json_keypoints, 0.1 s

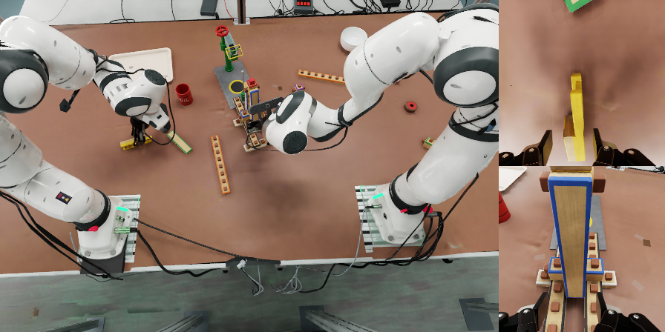R 323 -49 113, 68 22 -70, 31 -95 0, 58. L 310 454 37, -14 48 -86, -97 -25 2, 50. Camera -257 11 1030, 39 -1 -92, -5 -100 -1
{"right": {"points": [241.5, -75.3, 197.4, 310.8, -12.3, 112.8, 334.7, -86.3, 113.0]}, "left": {"points": [326.7, 396.2, 140.5, 276.2, 445.4, 37.4, 343.6, 463.0, 36.3]}}

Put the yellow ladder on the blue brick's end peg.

{"right": {"points": [241.2, -75.4, 197.1, 310.6, -12.6, 112.6, 334.3, -86.3, 112.9]}, "left": {"points": [322.1, 402.5, 133.9, 272.4, 450.8, 29.9, 339.4, 469.2, 29.6]}}
